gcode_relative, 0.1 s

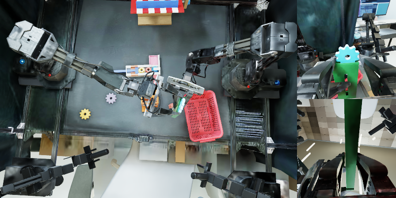R -191 -130 227, -96 27 -1, -27 -96 -1, 17. L -194 -121 309, -27 -96 -2, -96 27 2, 52. Camera -311 -21 1048, 18 1 -98, 6 -100 0

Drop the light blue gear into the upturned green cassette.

T1 G91 G1 X0.0 Y0.0 Z0.0 A0.0 B0.0 C0.0 S1.8
T2 G91 G1 X0.9 Y-0.5 Z5.8 A-0.7 B0.1 C0.0 S38.8
